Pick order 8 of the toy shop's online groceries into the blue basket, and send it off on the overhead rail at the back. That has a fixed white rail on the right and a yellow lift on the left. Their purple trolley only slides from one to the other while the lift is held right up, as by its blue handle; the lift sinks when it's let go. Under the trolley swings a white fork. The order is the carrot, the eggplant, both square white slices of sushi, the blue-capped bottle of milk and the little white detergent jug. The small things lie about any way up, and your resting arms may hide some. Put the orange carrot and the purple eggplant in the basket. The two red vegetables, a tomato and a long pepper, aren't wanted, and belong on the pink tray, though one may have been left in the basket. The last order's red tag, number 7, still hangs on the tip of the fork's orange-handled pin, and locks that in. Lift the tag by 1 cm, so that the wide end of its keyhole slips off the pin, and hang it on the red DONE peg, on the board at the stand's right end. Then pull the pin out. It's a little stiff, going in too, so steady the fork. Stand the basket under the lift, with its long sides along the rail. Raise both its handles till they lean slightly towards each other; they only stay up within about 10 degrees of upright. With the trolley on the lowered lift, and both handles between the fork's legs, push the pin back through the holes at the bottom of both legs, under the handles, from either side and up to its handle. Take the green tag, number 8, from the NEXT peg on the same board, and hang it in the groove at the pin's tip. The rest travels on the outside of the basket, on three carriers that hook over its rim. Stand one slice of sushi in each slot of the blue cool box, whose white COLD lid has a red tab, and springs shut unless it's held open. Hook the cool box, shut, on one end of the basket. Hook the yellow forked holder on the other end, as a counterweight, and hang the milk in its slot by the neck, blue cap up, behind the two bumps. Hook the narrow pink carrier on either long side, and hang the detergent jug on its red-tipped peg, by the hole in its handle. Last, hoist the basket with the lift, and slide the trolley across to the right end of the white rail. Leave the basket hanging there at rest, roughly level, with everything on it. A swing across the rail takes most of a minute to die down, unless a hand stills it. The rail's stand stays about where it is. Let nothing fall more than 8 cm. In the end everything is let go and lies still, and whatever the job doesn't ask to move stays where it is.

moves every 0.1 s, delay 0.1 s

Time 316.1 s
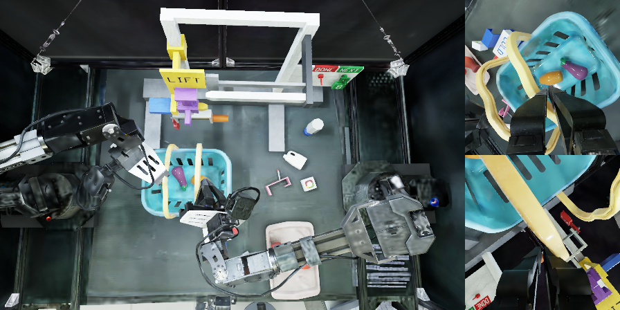C581 R491669262481550584419444516000 L464667262518589458428541556000

hold
R500498501
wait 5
R498499501 L502500500
R495499500 L505500500
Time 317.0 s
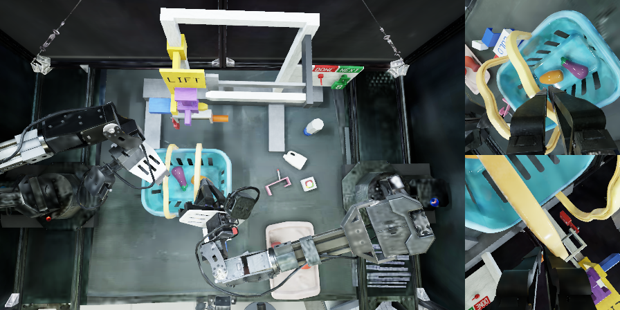C581 R491669262481550584419443516000 L464667262518589458428541556000

R492500500 L507500499
R491501500 L507499500
R494502500 L505500499
R497503500 L503499500
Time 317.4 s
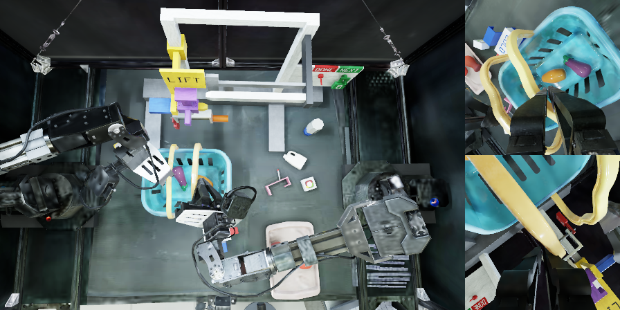C581 R488668262481551584419443516000 L466667262518589458429541557000

R499502500
R499502500
R499502500
R499503500
R499502499
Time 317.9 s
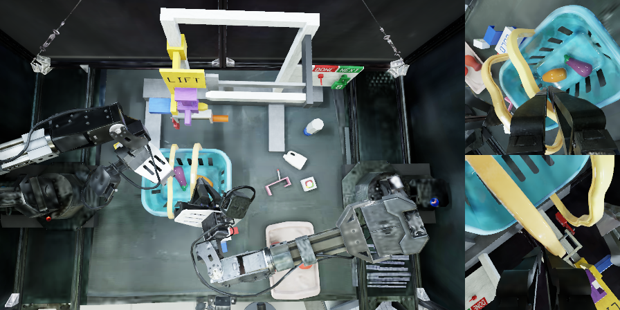C581 R488668262481551584419443516000 L467667262518589458429541557000

R499502500
R499503499
R499503500
R499502499
R499502499
R499502499
R509500495 L489496502
R520499491 L480492504
R528493482499496498500 L471483512497496500500
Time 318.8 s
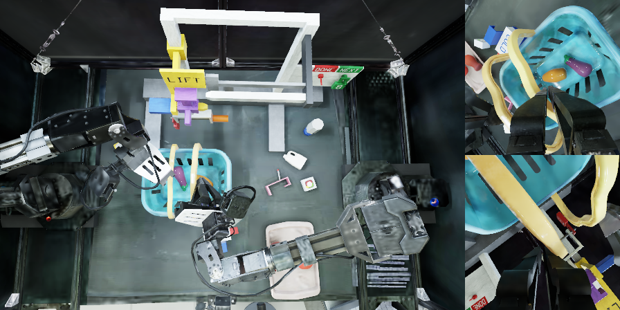C581 R491669262482550585419444516000 L465666262518589458429542557000

R531486471498491498500 L468478518493492500500
R523491474497481494500 L476483520486484499500
R514497483496472491500 L486491519481479498500
R509502494496468490500 L494500518478476498540
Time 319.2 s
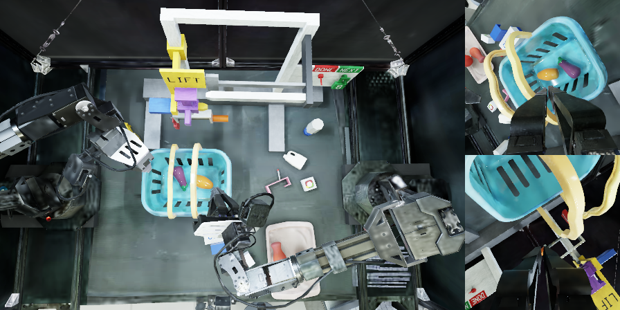C581 R498665255469554578413450500000 L457659269528582450422550538000

R508504499497467491500 L496504518476475498540
R508505503498471493500 L498506515479477498540
R507506504498475495500 L498507513481480498524
R506506504499481496500 L499507509485485499511
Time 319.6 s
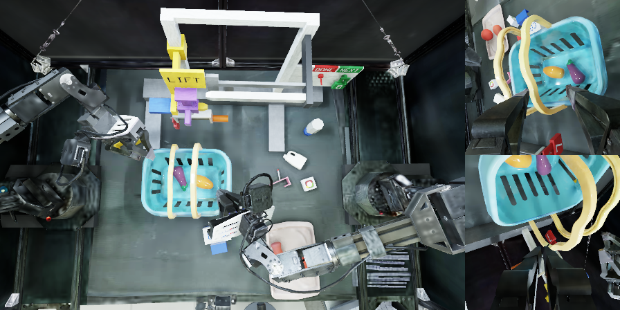C581 R500665256448559562415458469000 L457659274546568442419558503050

R505506502499485497500 L499507507488488500500
R504505500499492498500 L499505503492493500500
R503505499499497499500 L499505501495497501500
R502505498 L498505500497499501500
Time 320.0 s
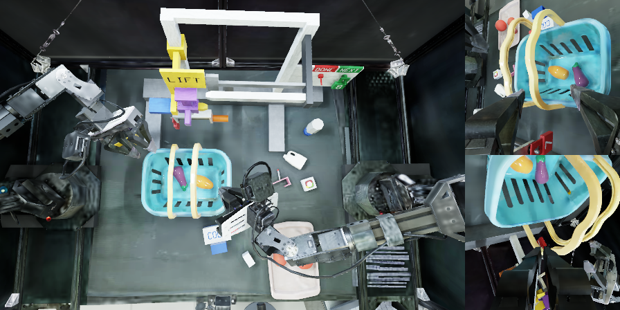C581 R501665257442561554419459459000 L457660277552562441420559490053

R502505499 L498505499
R501504499 L498505499
R502505499 L498504499
R502504499 L498504499
R502504499 L498504499
R502504499 L498504499
R502505499 L498504499
R501504499 L498504499
R501503499 L499503499
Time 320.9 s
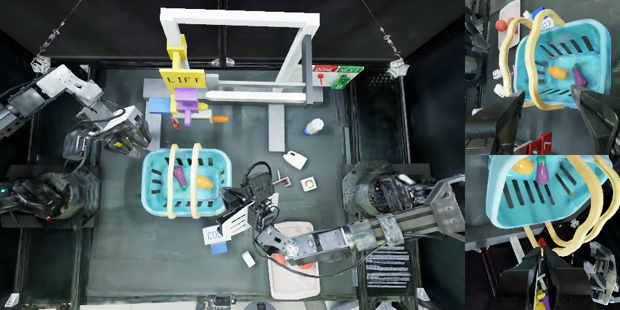C581 R501666256442561554418459459000 L457660276552562441419558490053

R501504499 L499504499
R501504499 L499503500
R501503499 L498503500
R501503499 L499503500
R501502499 L499503500
L499503499
L498503499
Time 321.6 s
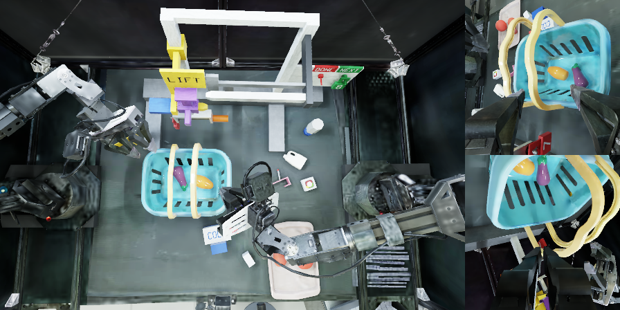C581 R502666256442561554418459459000 L457660276552561441419558490053

L498503499
L499502500
R500502500 L499502500
L499502500
R501501502500496500540 L499503502496496500500
R502502503501491499540 L499505504493493500500
R504502506502485499530 L499506508489488499500
R505501509501481500510 L499507511487485499500
R507502513503474502500 L499509515482480498500
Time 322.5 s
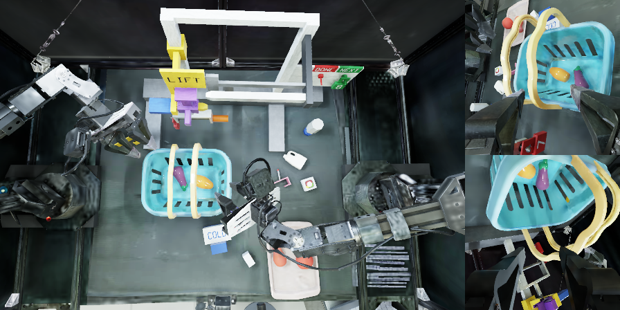C581 R503667258435561545426462445039 L456661279560554441422557475053

R508503517505470503500 L499511518479476498500
R509503522508469506500 L499512520477474498500
R510503525510469508500 L499513521477474497500
R512505532513472512500 L499514521476474497500
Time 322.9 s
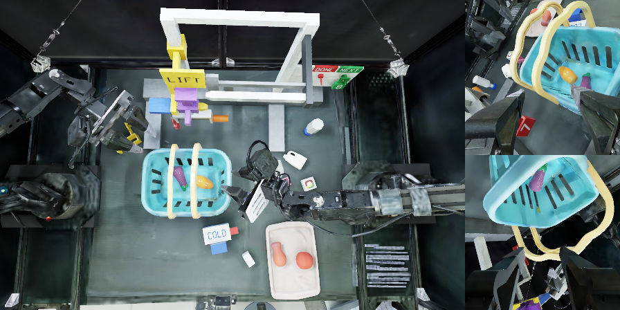C581 R506668265419554523454466418039 L456665285577538449437549440053

R512504536514474515500 L499515521476473497500
R513505542517478518500 L499516520476473497500
R513504546517482521500 L499517520477474497500
R513505553517488523500 L498520521476474497500
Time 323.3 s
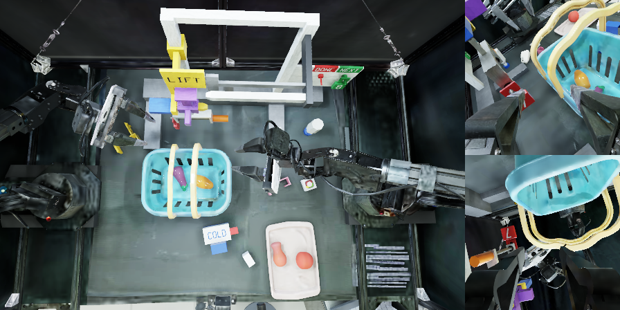C581 R510668280406533506487482402039 L456670293592522469463530412053

R514508557518491524500 L498523521476474497500
R506506550514495521500 L503524519478476498500
R498506542509499517500 L509525516480478498500
R485503523504500510500 L517518507488487499500
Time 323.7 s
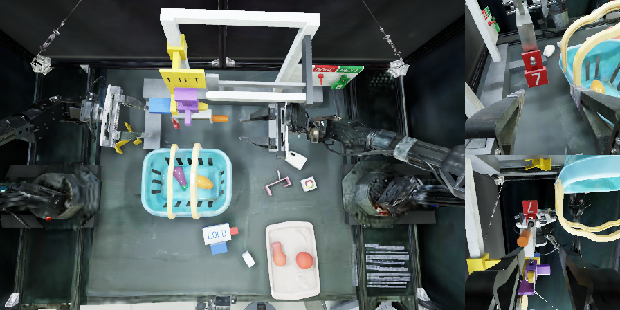C581 R513671297400509502498501400039 L456677301599513494493506400053

R477500512501500506500 L523513499494495500500
R482500505 L517507495
R488499501 L508503496
R493499500 L502501499
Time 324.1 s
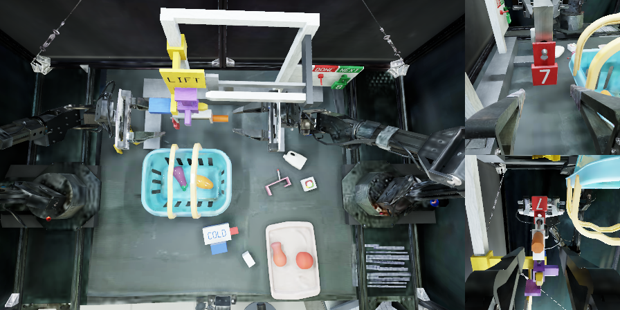C581 R508671300400505502498502400039 L462680301599513497498499400053

R495498501
R496499501
R496499501
R495500500
R496499501
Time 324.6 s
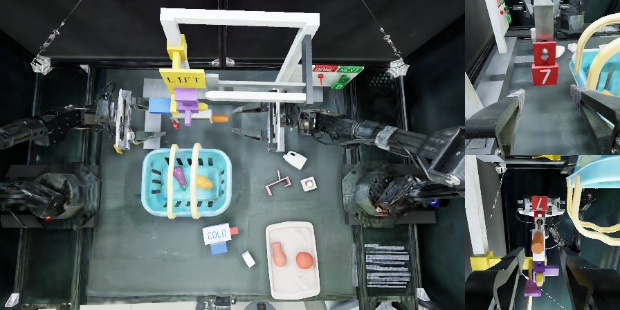C581 R508671300400505502498502400039 L462680301599513498498499400053

R496499501
R496499500
R496499500
R496499501
R496499500
R496499500
R496500500
R489500502 L510500500
R482500503500500502500 L518500500
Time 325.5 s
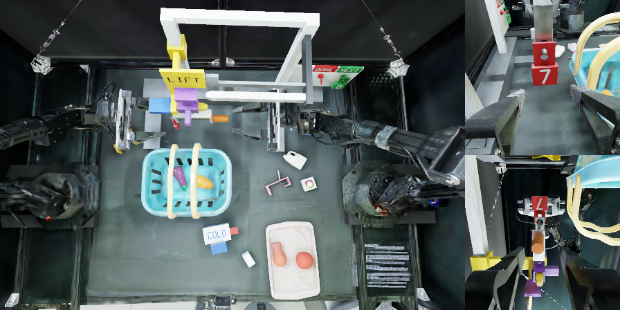C581 R508671301400505502498502400039 L463680301599513497497500400053

R484500502 L517501498
R484499502 L515502499
R485500502 L514501502501498500500
R485500502 L513502501
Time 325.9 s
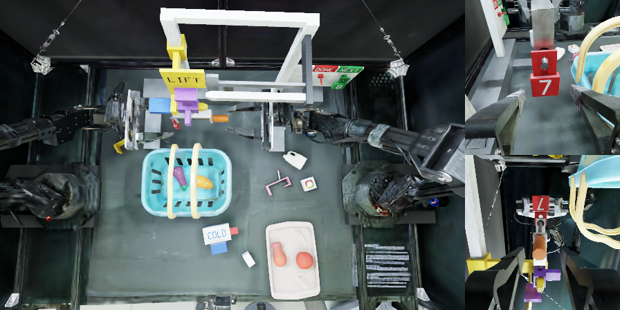C581 R504671301400504502498503400039 L468681301599513497497501400053

R487501500 L511502500
R488500501 L509501501
R489499501 L509501501
R491499501 L506500500
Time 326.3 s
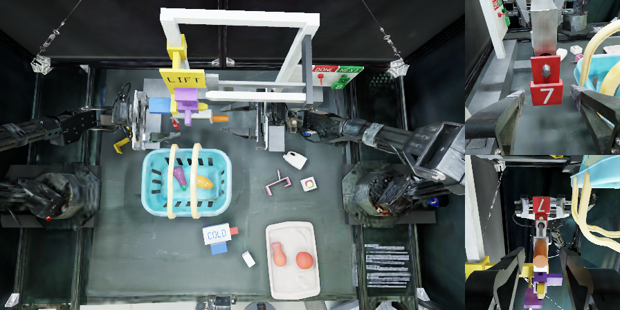C581 R500671301400504502498503400039 L472681301599513498498501400053

R490499500 L503500500
R488500501
R489500500
R492500501
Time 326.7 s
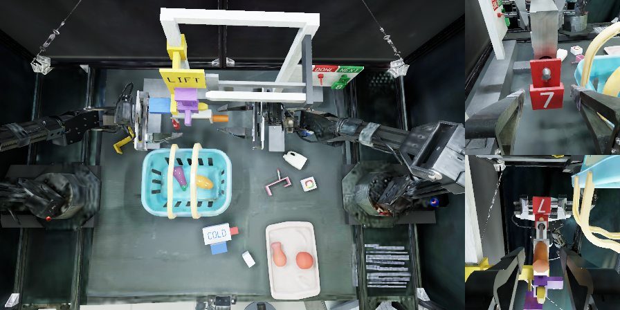C581 R498671301400504502498503400039 L473681301599513498498501400053

R494499500
R495499500
R495499499
R495499499
R496500500
R496499500
R496499501
R495498500
R496499501
R496499500
R496499500
R496499500
R496499500
R496499500
R496499499
R497499500
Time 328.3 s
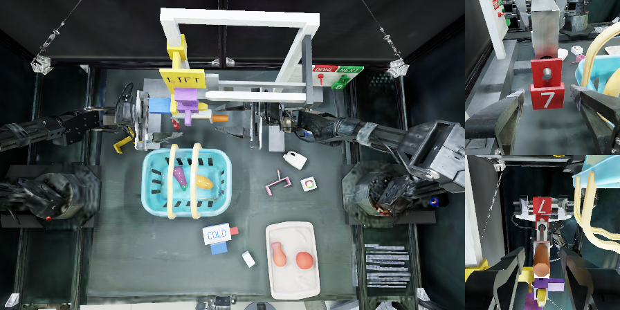C581 R497671302400504502498503400039 L473681301599513498498501400053

R497500500
R497499499
R497499499
R497498500
R497499500
R498499499
R498500499
R498499499
R498499500500500501461 L500501500500500500460
R498499499500500501461 L500500500500500500460
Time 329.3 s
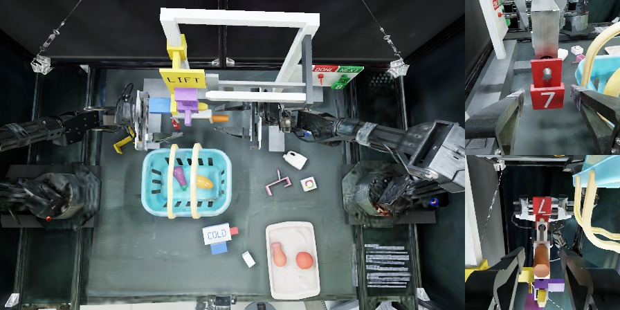C581 R497671302400503502498503400026 L473681301599513498498501400040

R498499499500500501474 L501500500500500500460
R498499499500500501485 L500500500500500500468
R498499499499500500485 L500500500500500500468
R498499499499500500485 L500500500500500500468
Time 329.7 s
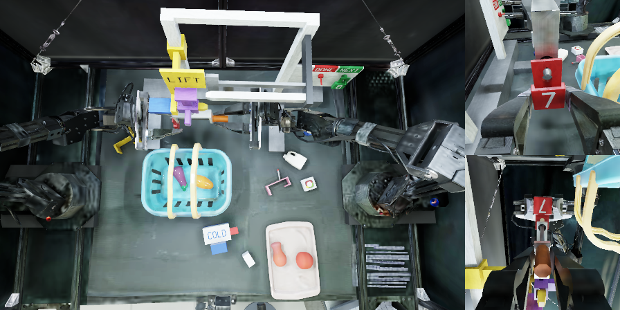C581 R497671302400503502498503400015 L473681301599513498498501400032

R498499499
hold
R499499499
R499499499
R499499499
R499499499
R499499499
hold
R499499499
R499499498
R499499499
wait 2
L500498500
R499498498 L499496500
L498495500
L498493501
L497492501
L496493502
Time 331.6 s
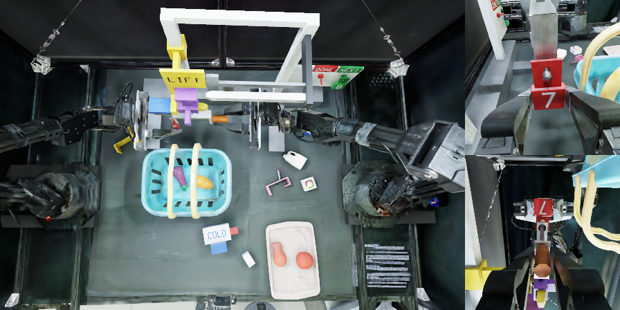C581 R497671301400503502498503400015 L473680300599514497497501400032

L496494503
L497497503
R500499502 L498498502
L498498502
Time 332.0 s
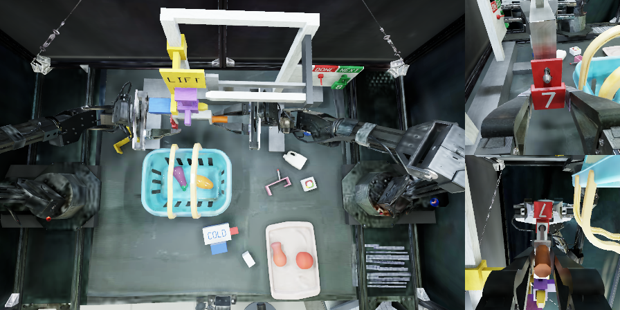C581 R497671301400503502498503400015 L472679300599513497497502400032

L498498502
L498497502
L498498502
L498498503
L498498502
L498498502
L498498502
L498498503
L498499502
L498498503
L498498502
L498498503
L498499502
L498499502
L498498502
L498498502
L498499502
L498499502
L498498502
L498498502
L498499502
L498499502
L496499502
L494498502
L492499501500500500490
L490499501
L489500501
L488501501
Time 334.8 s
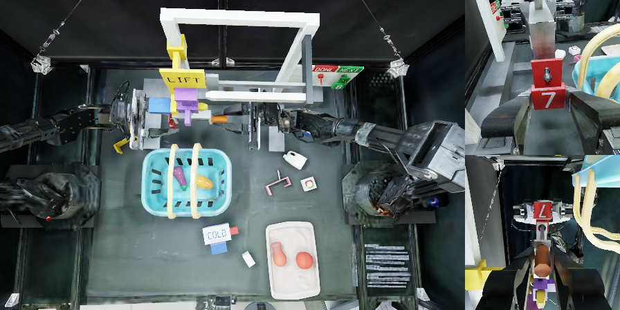C581 R497671301400503502498503400015 L471679300599513496496503400032

L488501501
L491500501
L494500501
L497500500
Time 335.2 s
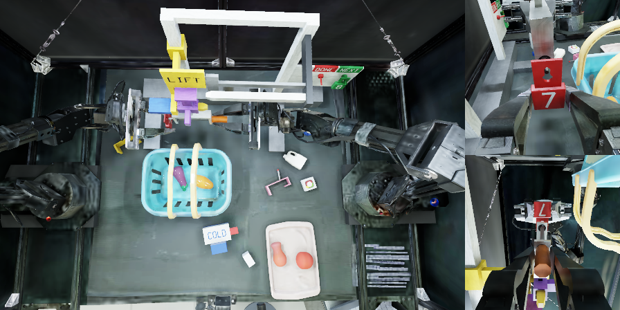C581 R497671301400503502498503400015 L468679301599513496496503400032

L497501500
L496501500
L496500500
L497501500
L497500501
L497501500
L497501501
L497501500
L497501500
L497501501
L497501500
L497501501
L497501500
R500500499500500500531 L497501500
R498499500500500500531 L497501500
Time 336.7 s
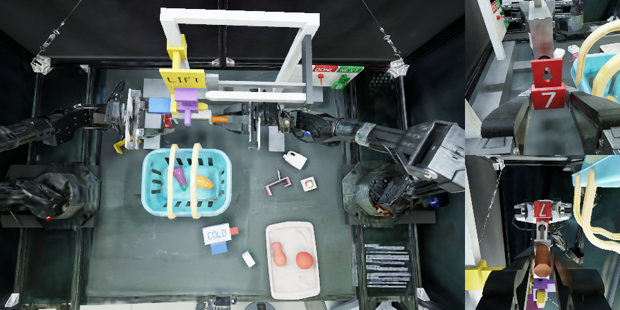C581 R497671301400503502498503400018 L468679300599513496496503400032

R498500500500500500525 L497500501
R499500499500500500506 L497501501
L497501501
L497501500
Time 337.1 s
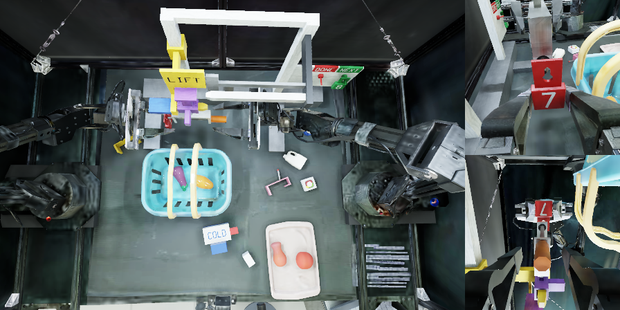C581 R496671302400503503498503400045 L468679300599513496496503400032

L497501500
L497501500
L497501500
L497500501
L497500501
L497501501
L497500501
L498501501
L498500501
L498500500
L498500500
hold
L498501500
L498500500
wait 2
R507501500 L486499500
R515501499 L473497499
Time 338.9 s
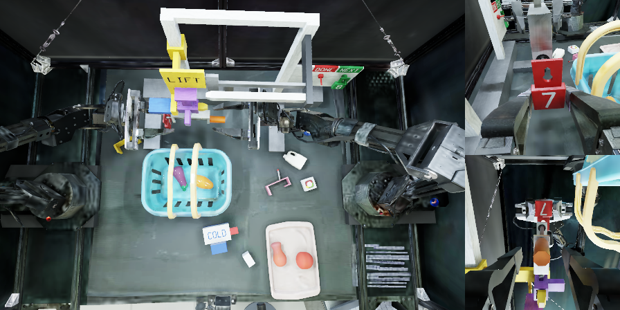C581 R497671301400503502498502400045 L467679300599513496496502400032

R523499499 L469487493
R529494499 L472478486
R531493499 L477473480
R530491489 L488472476
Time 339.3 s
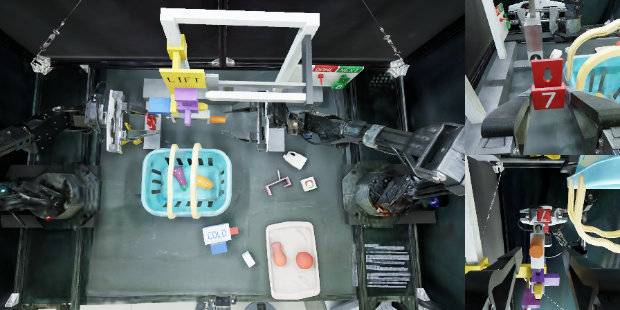C581 R503672300400504501499502400045 L458673297599513497497501400032

R529489480 L498473474501499501490
R529488473 L506473470
R520492478 L506482478
R516490476500500500500 L513485479
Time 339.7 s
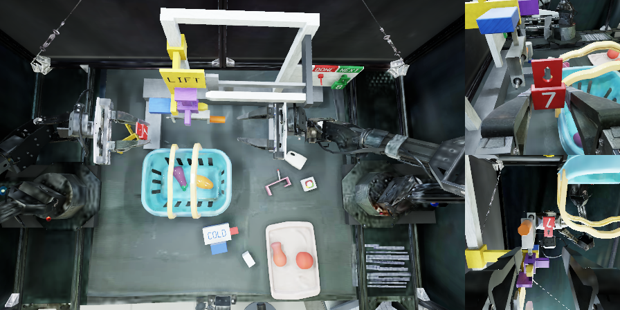C581 R513668293400503502498502400045 L457661287599513498498503400032

R516488472 L519485480
R517484466500500499500 L526482474
R512489475 L521484482
R508488475 L524485485
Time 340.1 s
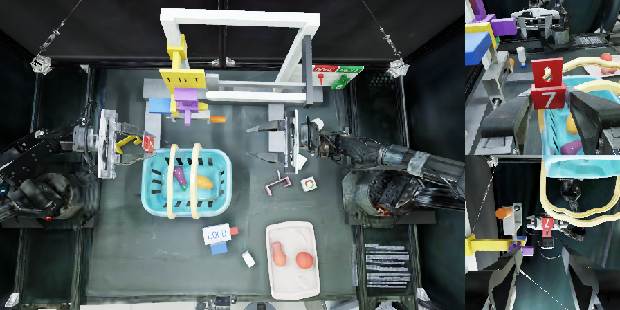C581 R518663283400503502498504400045 L463657279599514497497503400032

R505484473498500498500 L530486487500498500490
R504480467 L537484481
R503485476 L528488485
R494484481 L530492489
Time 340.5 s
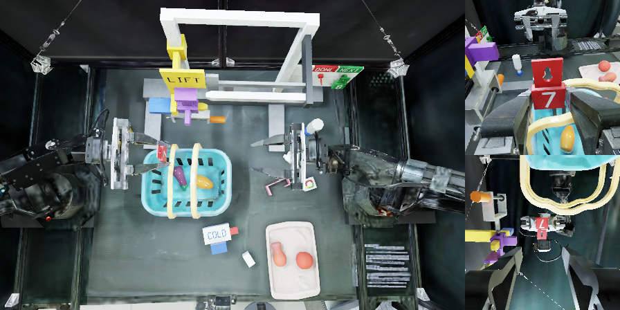C581 R519657273400505501499503400045 L473653273599514498498503400032

R486481482 L536494492
R479473478499501499500 L542495487
R484478485 L530495489
R479480494 L525497493
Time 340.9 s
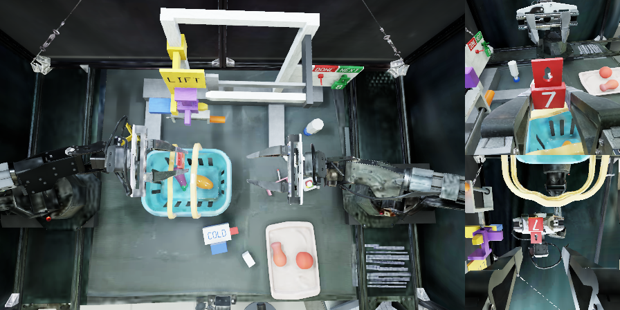C581 R515651266400507502498502400045 L483652270599515499498503400032

R475481502 L523498496
R472482503501500500500 L523497495
R475486501 L520497494
R482490501 L515497496
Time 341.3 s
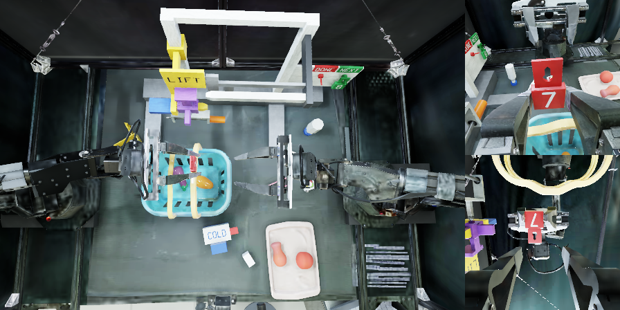C581 R507646267400508503498502400045 L489652270599515500499503400032

R484491502 L510497497
R485493503 L507498498
R486494503 L506498499
R488494504 L505497498
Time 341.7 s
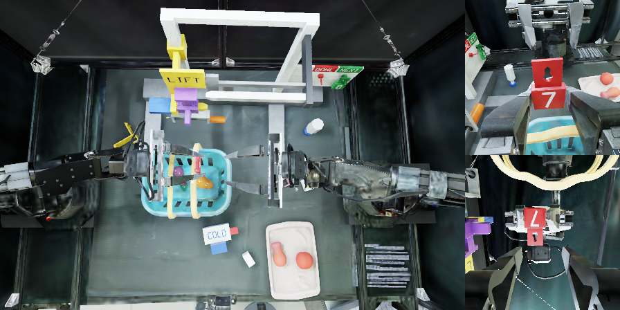C581 R503645267400508502498502400045 L490652269599515500500502400032

R489494504 L505496498
R489494504 L505497498
R490493505 L505497498
R491494505 L505497498
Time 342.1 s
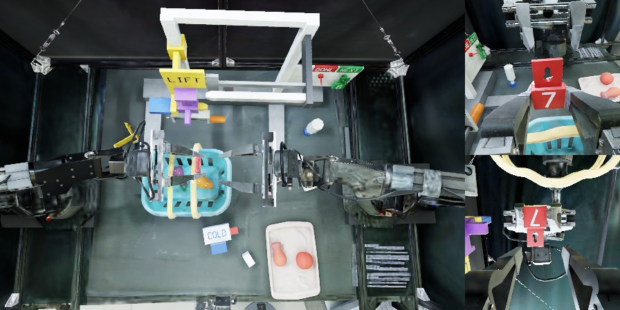C581 R500644268400508502498502400045 L490652269599515500500502400032

R494494503 L505497498
R496496504 L505498498
R497496504 L505497498
R498496504 L505497498
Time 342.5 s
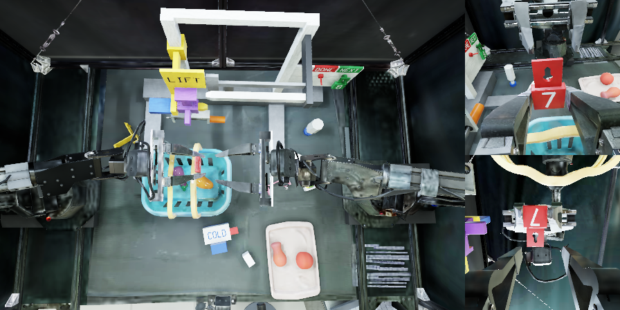C581 R499644268400508502498503400045 L490652269599515500500502400032

R498496504 L505497498
R498496503 L505498498
R497496504 L505496498
R498496504 L505497498
R498496503 L505497498
R498496503 L505497498
R498496504 L505497498
R498496504 L505497498
R498496503 L505497498
R498496504 L505497498
R498496504 L505497498
R489496504499501499500 L505498498
R481496505499501498500 L505497498
R483496503 L505497498
R483495501 L505497498
R483495500500500499500 L505497498
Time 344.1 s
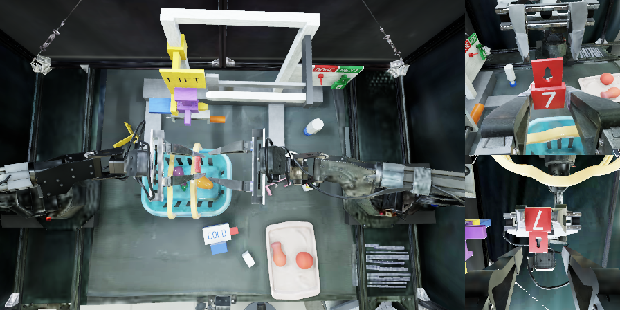C581 R494644269401511503497502400045 L490652269599515500500502400032

R484495501 L505497498
R486496500 L505497498
R488496501 L505498498
R488495501 L505497498
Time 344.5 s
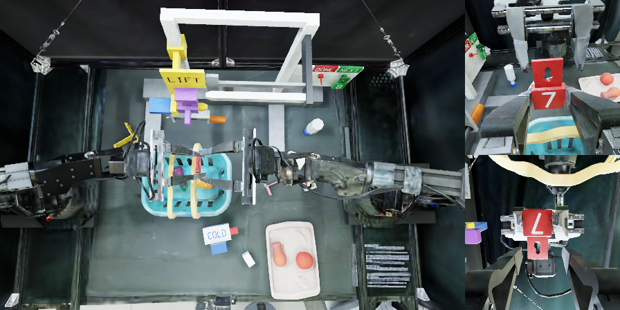C581 R490644269401512503497502400045 L490652269599515500500502400032

R492495501 L505497498
R492496500 L505497498
R491495500 L505497497
R490495501 L504498498
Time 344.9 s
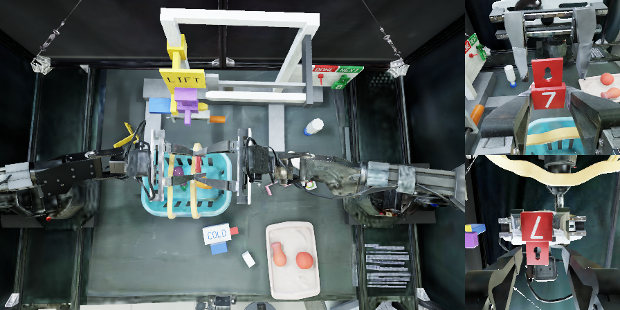C581 R488645269401513503497501400045 L491652269599515500500502400032

R492496501 L503499498
R495494500 L503498499
R497494500 L503498498
R497493500 L503498498
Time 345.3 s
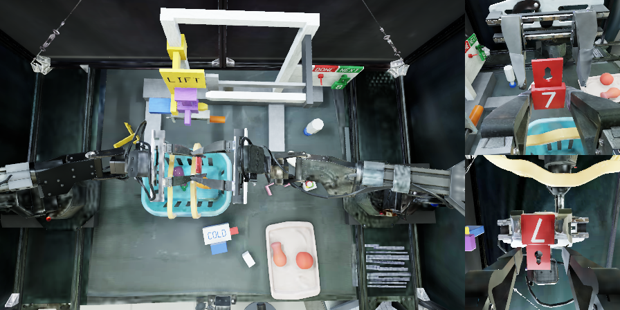C581 R486645269401512503497501400045 L491652269599515500499502400032

R497494500 L503498499
R497493500 L503498499
R498495501 L503498499
R498494501 L503498498
R498494501 L503498499
R498494501 L503498499
R498494500 L503498499
R498496500 L503498499
R499497500 L503498499
R499498500 L502499499
R499497500 L502500498
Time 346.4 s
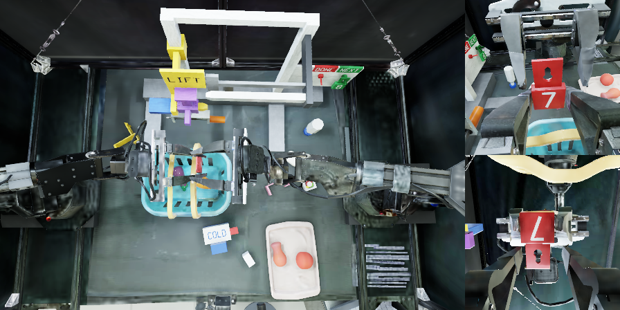C581 R486644269401512503497501400045 L491652269599514500499502400032

R499497500 L502500498
R499498500 L502499499
L502499499
L502499499
L502499500
